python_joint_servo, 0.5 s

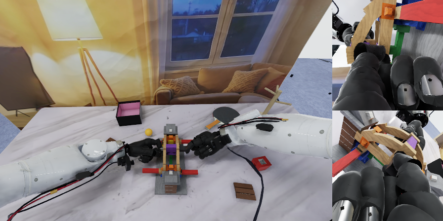R joints -10 -53 -33 -66 99 20 30, 462 -82 122, -23 97 2, 4 -1 100, 13, tips -50 -118 188, -40 -139 195, -50 -116 104, -25 -109 113, -14 -106 107. L joints 34 -55 12 -62 -66 -21 -20, 464 18 100, -23 -97 11, 64 -24 -73, 0, tips -9 132 200, -4 126 193, -23 116 122, -2 109 119, 11 106 112. Camera 164 -9 619, 72 1 -69, 0 -100 -2
right.servo_j([-0.182, -0.922, -0.581, -1.156, 1.730, 0.344, 0.527])
right.gripper.move(0.013)
right.move_thumb(-0.050, -0.118, 0.188)
right.move_index(-0.040, -0.139, 0.195)
right.move_middle(-0.050, -0.116, 0.104)
right.move_ring(-0.025, -0.109, 0.113)
right.move_little(-0.014, -0.106, 0.107)
left.servo_j([0.588, -0.960, 0.211, -1.086, -1.154, -0.372, -0.351])
left.gripper.move(0.000)
left.move_thumb(-0.009, 0.132, 0.200)
left.move_index(-0.004, 0.126, 0.193)
left.move_middle(-0.023, 0.116, 0.122)
left.move_ring(-0.002, 0.109, 0.119)
left.move_little(0.011, 0.106, 0.112)

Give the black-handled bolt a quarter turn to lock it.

right.servo_j([-0.184, -0.922, -0.582, -1.151, 1.728, 0.342, 0.533])
right.gripper.move(0.022)
right.move_thumb(-0.053, -0.116, 0.189)
right.move_index(-0.042, -0.142, 0.198)
left.move_thumb(-0.010, 0.132, 0.200)
left.move_little(0.011, 0.106, 0.111)
